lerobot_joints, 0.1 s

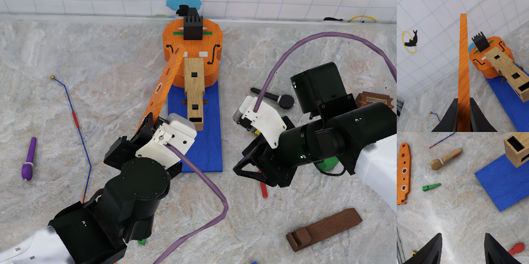R joints 23 90 76 -53 -35 -28, 293 -82 182, 10 64 -76, 86 -44 -26, 38. L joints -53 79 47 14 -46 20, 335 71 239, 97 -8 -21, -18 -83 -53, 9. Camera 1 8 841, 47 -2 -88, 1 -100 2
{"right_j1.pos": 22.6, "right_j2.pos": 89.7, "right_j3.pos": 75.8, "right_j4.pos": -52.7, "right_j5.pos": -34.6, "right_j6.pos": -28.1, "right_grip.pos": 41, "left_j1.pos": -52.6, "left_j2.pos": 78.6, "left_j3.pos": 47.3, "left_j4.pos": 13.6, "left_j5.pos": -46.0, "left_j6.pos": 20.3, "left_grip.pos": 10}

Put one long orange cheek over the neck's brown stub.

{"right_j1.pos": 21.1, "right_j2.pos": 87.9, "right_j3.pos": 69.2, "right_j4.pos": -59.3, "right_j5.pos": -37.2, "right_j6.pos": -57.6, "right_grip.pos": 42, "left_j1.pos": -52.1, "left_j2.pos": 76.5, "left_j3.pos": 45.5, "left_j4.pos": 15.5, "left_j5.pos": -43.6, "left_j6.pos": 21.1, "left_grip.pos": 0}
